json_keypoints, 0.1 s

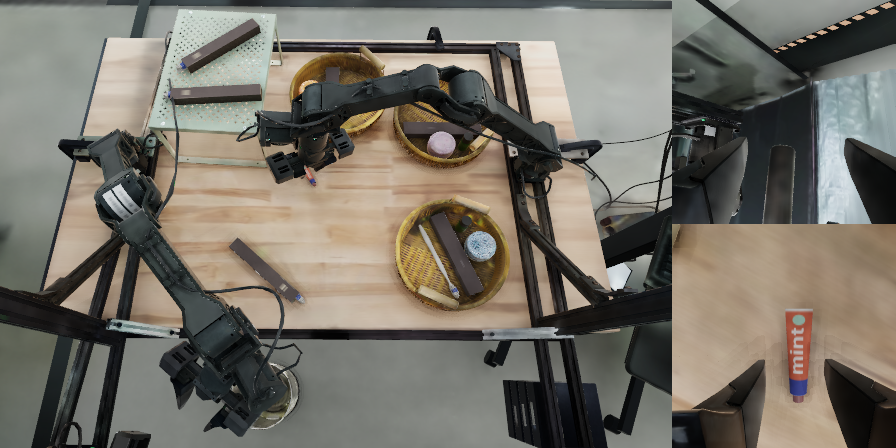R -11 51 31, 1 13 -99, 47 -88 -11, 33. L -514 232 87, -64 49 -60, -60 -80 -2, 55. Camera -438 -11 854, 34 0 -94, 0 -100 0
{"right": {"points": [-11.8, 35.2, 149.6, -22.9, 74.5, 33.7, 1.9, 27.9, 27.7]}, "left": {"points": [-437.8, 173.1, 158.7, -536.8, 201.7, 86.6, -491.5, 262.1, 88.0]}}

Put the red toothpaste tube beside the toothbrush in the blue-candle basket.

{"right": {"points": [-11.7, 36.9, 134.2, -22.3, 74.3, 17.8, 1.8, 28.8, 12.5]}, "left": {"points": [-437.8, 173.1, 158.5, -537.0, 201.5, 86.4, -491.2, 262.6, 87.8]}}
